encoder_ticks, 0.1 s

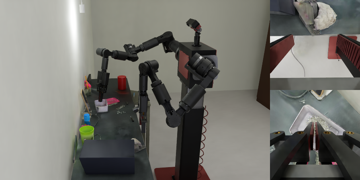R joints -22 77 72 -50 41 94 -7, 629 -79 88, 16 14 -98, 67 -75 0, 3. L joints 50 71 -95 -113 -47 143 -49, 376 471 121, 1 2 -100, -1 -100 -2, 86. Camera 548 1776 839, -9 -93 -34, -100 10 0
1800,2925,2864,1482,2512,3117,1969,3,2612,2859,968,759,1510,3677,1495,86

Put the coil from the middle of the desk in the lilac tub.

1788,2929,2860,1478,2509,3105,1972,0,2612,2859,968,759,1510,3677,1495,86
